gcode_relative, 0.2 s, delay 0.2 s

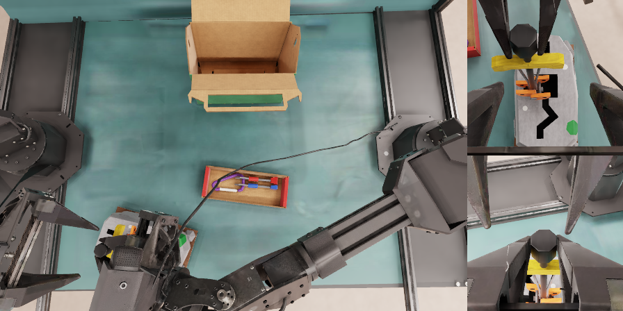R -199 190 257, 22 88 -43, 97 -23 2, 18. L -202 238 243, -21 -71 -67, -96 28 0, 69. Camera -137 12 681, 19 -2 -98, 0 -100 2

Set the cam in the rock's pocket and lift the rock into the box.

T1 G91 G1 X-0.7 Y0.1 Z-0.5 A0.1 B0.1 C0.0 S0.0
T2 G91 G1 X0.0 Y0.0 Z0.0 A0.0 B0.0 C0.0 S69.5
